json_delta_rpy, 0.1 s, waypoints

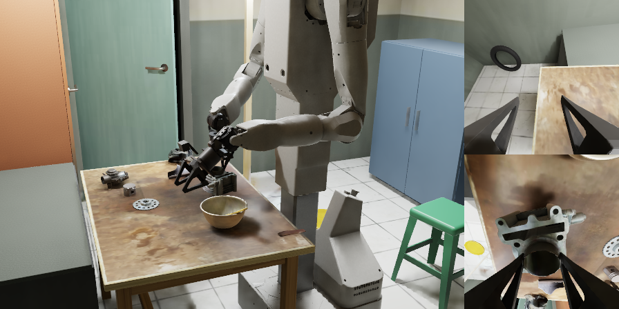R 324 -129 126, 0 -1 -100, 100 6 0, 58. L 606 273 266, 79 5 -61, -2 -99 -12, 74. Base. Camera 1047 1623 883, -39 -86 -34, -91 41 0

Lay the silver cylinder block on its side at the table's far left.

{"right": {"position": {"x": 33.2, "y": -0.1, "z": 7.9}, "rotation": {"roll": 1.3, "pitch": -6.2, "yaw": 0.5}, "grip": 0.19}, "left": {"position": {"x": -10.2, "y": -17.1, "z": -9.9}, "rotation": {"roll": -2.7, "pitch": 2.2, "yaw": -8.2}, "grip": 0.49}, "base": {"forward": -0.2, "left": 0.0, "turn_left": 0.0}}
